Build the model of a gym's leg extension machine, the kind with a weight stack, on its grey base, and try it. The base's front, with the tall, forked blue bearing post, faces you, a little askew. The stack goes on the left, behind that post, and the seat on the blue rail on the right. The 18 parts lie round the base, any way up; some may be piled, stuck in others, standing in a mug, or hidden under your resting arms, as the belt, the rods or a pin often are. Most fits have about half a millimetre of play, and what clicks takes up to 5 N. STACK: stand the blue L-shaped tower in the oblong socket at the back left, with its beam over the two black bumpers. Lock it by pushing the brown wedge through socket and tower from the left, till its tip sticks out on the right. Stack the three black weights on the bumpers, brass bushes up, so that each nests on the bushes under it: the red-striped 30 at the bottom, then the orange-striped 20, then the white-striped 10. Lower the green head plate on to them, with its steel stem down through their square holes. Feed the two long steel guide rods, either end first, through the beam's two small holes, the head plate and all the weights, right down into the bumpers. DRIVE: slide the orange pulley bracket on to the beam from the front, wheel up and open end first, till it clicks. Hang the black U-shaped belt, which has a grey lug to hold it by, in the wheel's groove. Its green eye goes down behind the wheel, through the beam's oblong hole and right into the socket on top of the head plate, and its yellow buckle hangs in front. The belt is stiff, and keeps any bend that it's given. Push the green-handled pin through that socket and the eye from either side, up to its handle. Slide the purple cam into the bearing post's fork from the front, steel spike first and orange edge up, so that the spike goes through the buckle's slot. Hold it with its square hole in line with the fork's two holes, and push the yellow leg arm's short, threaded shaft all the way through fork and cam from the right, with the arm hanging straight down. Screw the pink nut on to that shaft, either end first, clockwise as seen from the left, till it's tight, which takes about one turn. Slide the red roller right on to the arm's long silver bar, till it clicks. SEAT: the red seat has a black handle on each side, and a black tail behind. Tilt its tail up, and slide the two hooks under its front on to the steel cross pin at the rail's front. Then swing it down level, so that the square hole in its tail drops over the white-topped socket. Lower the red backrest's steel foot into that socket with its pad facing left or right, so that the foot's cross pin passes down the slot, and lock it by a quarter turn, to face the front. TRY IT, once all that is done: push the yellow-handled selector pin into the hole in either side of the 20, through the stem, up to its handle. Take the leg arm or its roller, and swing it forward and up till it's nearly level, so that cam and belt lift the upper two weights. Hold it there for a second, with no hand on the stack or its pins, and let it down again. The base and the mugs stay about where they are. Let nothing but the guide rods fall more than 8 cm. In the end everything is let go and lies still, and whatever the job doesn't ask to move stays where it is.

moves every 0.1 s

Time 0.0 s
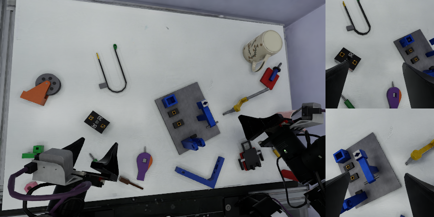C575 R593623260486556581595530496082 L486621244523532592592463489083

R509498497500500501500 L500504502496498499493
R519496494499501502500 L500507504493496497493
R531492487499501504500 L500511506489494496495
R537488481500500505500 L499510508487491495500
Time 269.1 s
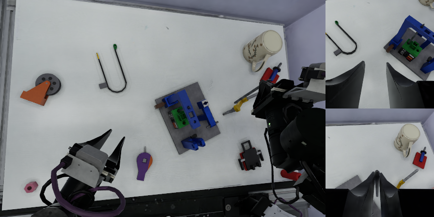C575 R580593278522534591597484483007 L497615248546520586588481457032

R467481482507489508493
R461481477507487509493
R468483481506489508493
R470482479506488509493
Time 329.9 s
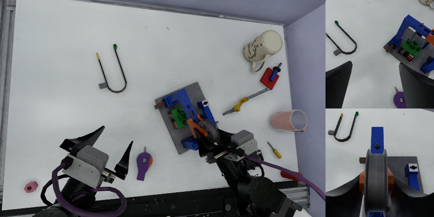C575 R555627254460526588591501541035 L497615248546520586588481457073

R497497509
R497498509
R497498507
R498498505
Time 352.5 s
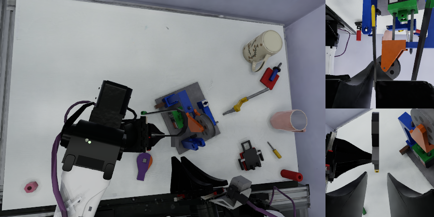C575 R535614234488526596587550497029 L525627246559581497500504600004

R498500518
R497500517500500500500
R498502516
R498502514
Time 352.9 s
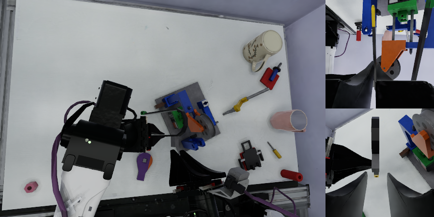C575 R534615238489526596587549497029 L525627246559581497500504600004

R497501513
R498499512
R499500513
R499500513
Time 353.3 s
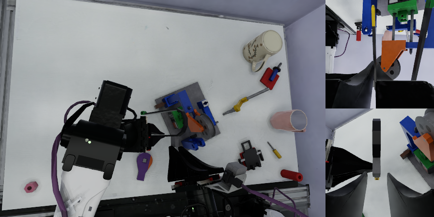C575 R533616240488527596587549497029 L525627246559581497500504600004

R500500511
R500500509
R500500506
R501501505
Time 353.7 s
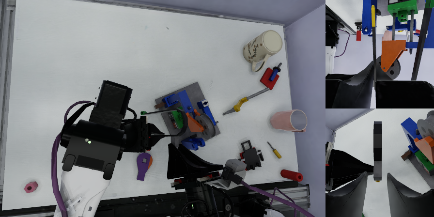C575 R533615241488526596587550497029 L525627246559581497500504600004

R501501505
R501501505
R501501505
R501502503
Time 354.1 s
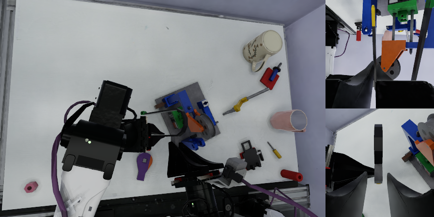C575 R533615243488526596586550497029 L525627246559581497500504600004

R501503501
R501502500
hold
hold
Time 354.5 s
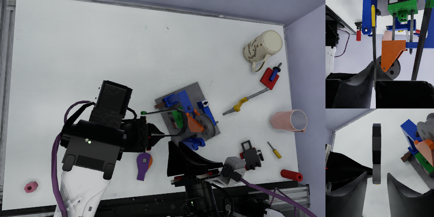C575 R533616243488526596587550497029 L525627246559581497500504600004

hold
R500499500500500500470
R500499500500500500470
R500499500500500500481
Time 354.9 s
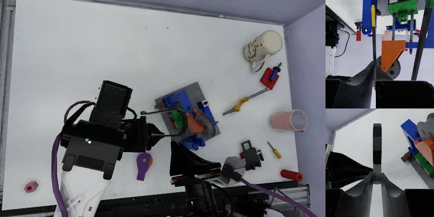C575 R533616243488526596587550497011 L525627246559581497500504600004

R500499500500500500489
R500499500500500500489
R500499500500500500489
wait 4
L500500500500500500514
L500500500500500500513
L500500500500500500511
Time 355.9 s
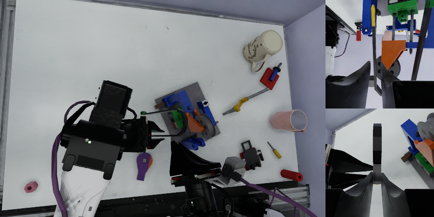C575 R533616243488526596587550497012 L525627246559581497500504600015

hold
L495495501
L490489502
L485482503
L482474504
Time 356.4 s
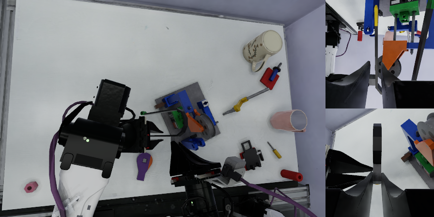C575 R533616243488526596587550497012 L523626246558581496500505600016

L481471504
L483473501
L488482499
L492488499
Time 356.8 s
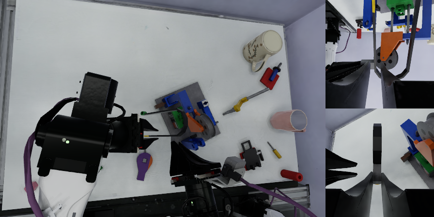C575 R533616243488526596587549497012 L519620246558581497500504600016

L496492500
L497492502
L497491503
L497491504503499498500
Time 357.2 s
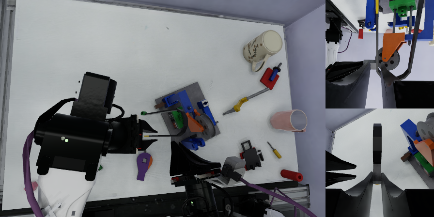C575 R533616243488526596587549497012 L519620245558582495501506600016

L498492503502499498500
L499495502
L500496500
L501497500
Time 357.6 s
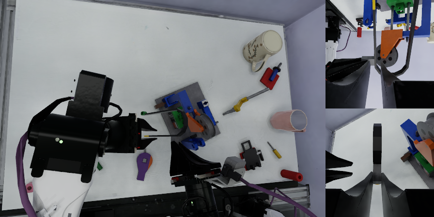C575 R533616243488526596587549497012 L518619246559581497500504600016

hold
hold
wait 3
R502490502500498497490 L496499498504502501500
R504480503500495495490 L492499497508504502500
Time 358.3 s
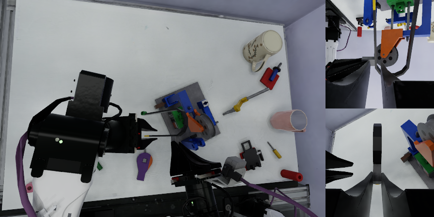C575 R533615243488526596587548498012 L518618246559581497501503600016

R509467504500492491490 L487498495513506503500
R513459503500489489490 L483497492517507504500
R516456501500489488490 L481500490517507506500
R519453498501488488490 L481503491517508507500
